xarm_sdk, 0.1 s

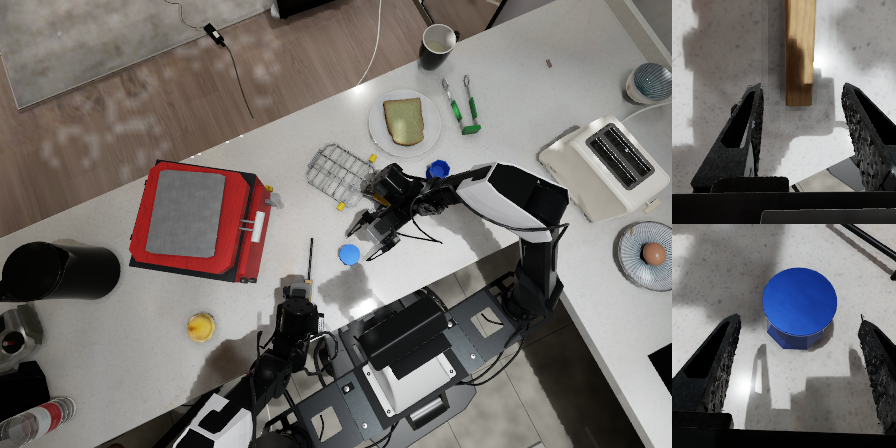R 291 -55 62, -12 83 -55, 99 14 -1, 69. L 232 142 57, 33 -23 -92, -56 -83 1, 45. Camera 246 45 865, 15 -9 -98, -50 -86 0
right.set_servo_cartesian([291.5, -55.4, 62.4, -179.5, -56.8, 97.8])
right.set_gripper_position(580)
left.set_servo_cartesian([231.5, 141.7, 57.0, 179.7, -23.5, -34.1])
left.set_gripper_position(380)

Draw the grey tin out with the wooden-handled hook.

right.set_gripper_position(574)
left.set_servo_cartesian([239.4, 136.4, 31.0, 179.7, -22.6, -34.1])
left.set_gripper_position(379)
